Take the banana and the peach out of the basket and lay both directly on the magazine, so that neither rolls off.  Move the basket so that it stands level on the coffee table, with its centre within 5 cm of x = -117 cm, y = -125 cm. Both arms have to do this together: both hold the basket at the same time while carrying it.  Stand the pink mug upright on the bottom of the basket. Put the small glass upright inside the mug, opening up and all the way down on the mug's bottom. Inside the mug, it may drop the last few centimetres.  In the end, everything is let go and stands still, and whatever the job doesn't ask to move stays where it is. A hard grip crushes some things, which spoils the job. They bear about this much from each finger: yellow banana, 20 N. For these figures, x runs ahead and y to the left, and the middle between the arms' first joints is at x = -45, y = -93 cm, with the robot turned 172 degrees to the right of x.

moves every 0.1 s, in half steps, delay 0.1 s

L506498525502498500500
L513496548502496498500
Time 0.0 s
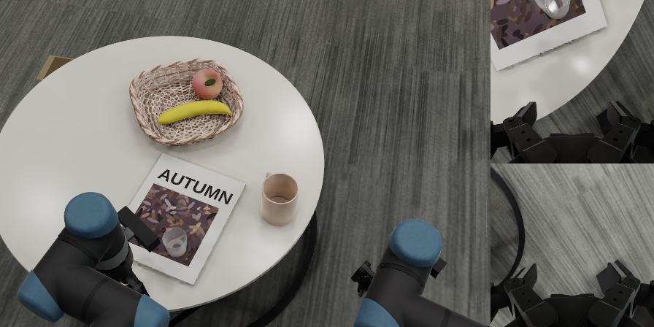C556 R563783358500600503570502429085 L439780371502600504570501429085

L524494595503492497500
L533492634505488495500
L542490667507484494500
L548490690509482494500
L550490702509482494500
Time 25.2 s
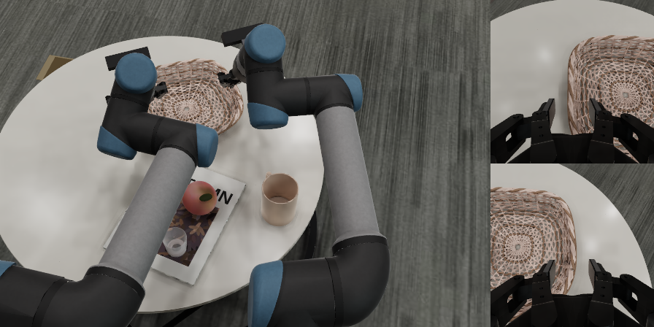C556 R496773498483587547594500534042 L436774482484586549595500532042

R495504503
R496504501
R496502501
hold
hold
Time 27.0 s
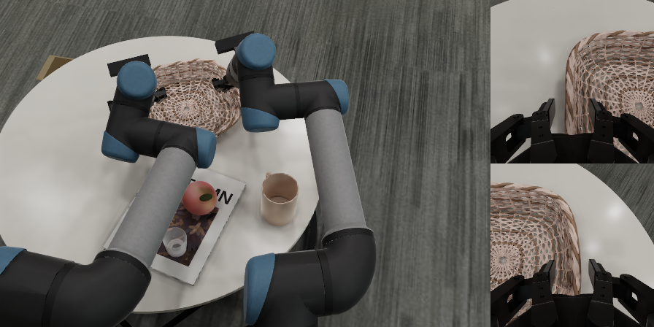C556 R491789508482587546594500535042 L434788490484586549595500532042

R498516509 L494522512
R499508504 L495514507
R500504502 L497510507
L497510505
L499508504
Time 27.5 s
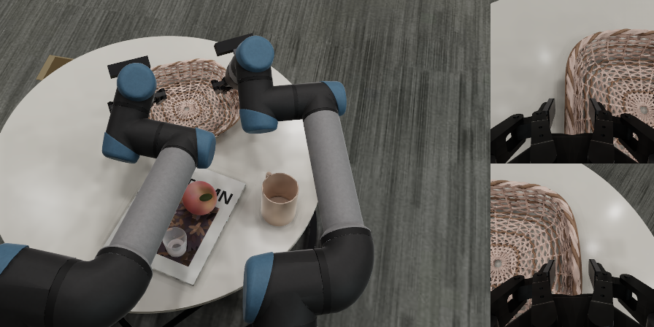C556 R491791509482587547594500535042 L433790491484586549595500532042

L498506502
hold
hold
hold
hold
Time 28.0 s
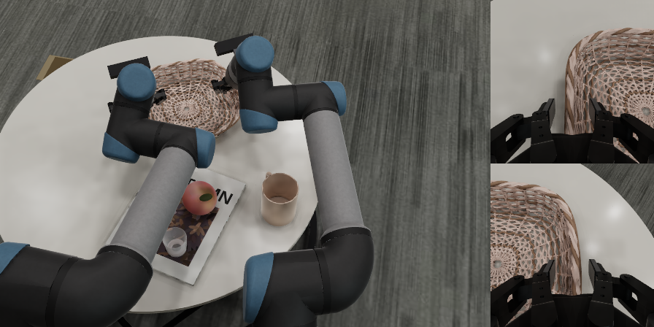C556 R491791509482587547594500535042 L433791492484586549595500532042

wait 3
R500498500500498500486 L502498500500500500460
R500498500500498500486 L502498500500500500460
R500498500500498500479 L502498500500500500460
R500498500500500500479 L500496500500500500460
R500498502500500500470 L500496500500500500475
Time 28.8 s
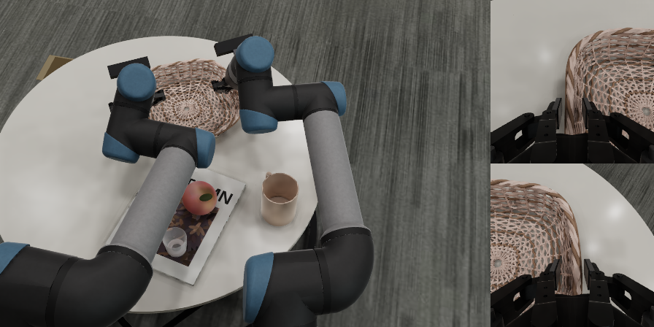C556 R491791509482587546593500536028 L433791492484586549595500532013

R500498502500500500472 L500496500500500500487
R500498502500500500478 L500496500500500500487
R502498500500500500479 L500498500500500500487
R500500500500500500485
R500500500500500500485
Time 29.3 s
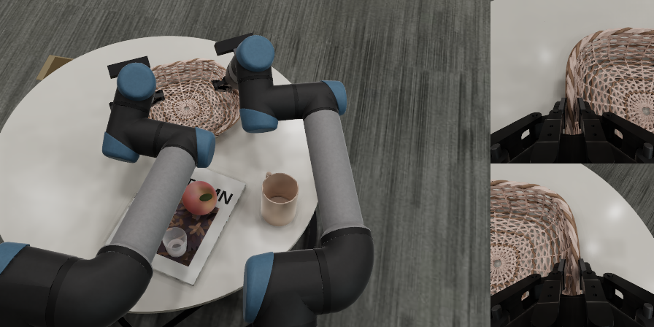C556 R491791509482587546593500536015 L433791492484586548595500532013

R501482494500506500485 L499480504500506500490
R504466489500510500490 L498464511500510500490
R507450476500522500490 L497450523500522500490
R508438465502532500490 L493440534500532500490
R507438449502540500490 L492444537500540500490
R504442437502546500490 L492452537500546500490
R500454420502548500490 L494468526500548500490
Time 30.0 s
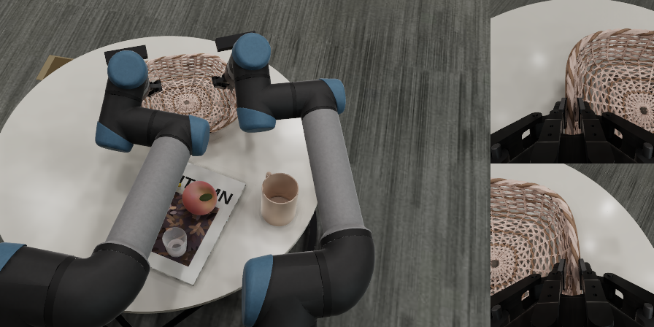C556 R493785505489587548598500522015 L433782496491586550598500518013

R497464406502550500490 L493480516500550500490
R495478399502550500490 L498496509500550502490
R492490395502550500490 L499508506500550502490
R490504404502548500490 L505524513500550500490
R489516414502546500490 L506534519500548500490
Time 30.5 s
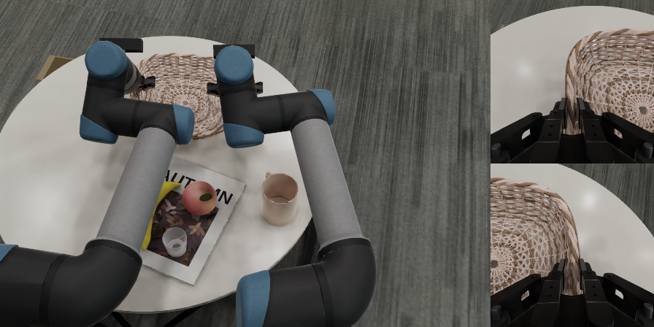C556 R493782491502587549600500496015 L432779497504586551600500492012

R488526429502544500490 L511546528500546500490
R486534440502544500490 L512554536500546500490
R487536454502534500490 L511556532500536500490
R489538468502526500490 L508556527500526500490
R487530472502516500490 L502548510500516500490
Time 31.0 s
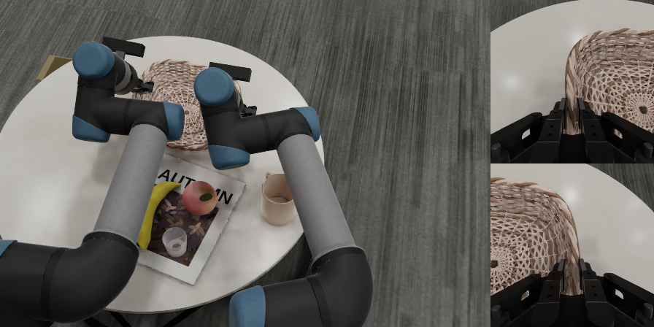C556 R492788482513587548597499474015 L434785501515586549596500471012

R486522473502508502490 L497540497500510500490
R485512471 L491530486
R482506467 L488524476
R482500465 L486516473
R482498465 L485510469
